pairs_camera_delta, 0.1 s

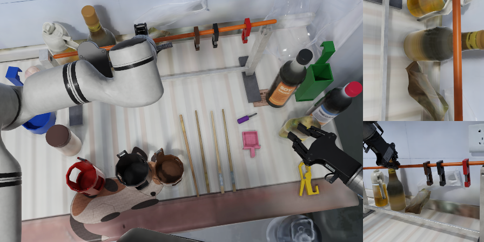R 259 27 715, -64 -58 51, 76 -58 29, 26. L -83 -181 743, -6 -33 94, -16 -93 -34, 10. Camera 892, 0 -31 -95

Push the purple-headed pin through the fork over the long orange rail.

R: position x=+0 y=+0 z=+0 grip=+1 | L: position x=-4 y=+2 z=+0 rotation rx=-0.1 ry=+0.0 rz=+0.0 grip=-10
